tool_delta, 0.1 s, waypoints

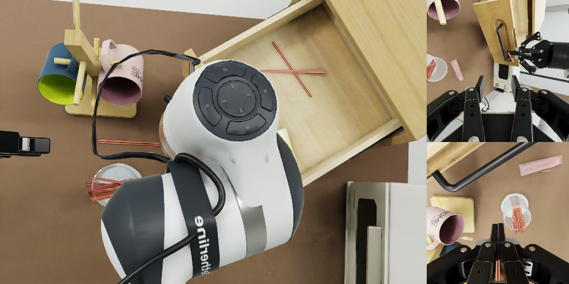R 1 676 61, -12 99 0, 1 0 -100, 3. L -191 615 50, 86 51 1, 51 -86 1, 44. Camera 1010, 9 99 10, 100 -9 0

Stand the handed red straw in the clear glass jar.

R474504501501498500497 L500500512500499500501
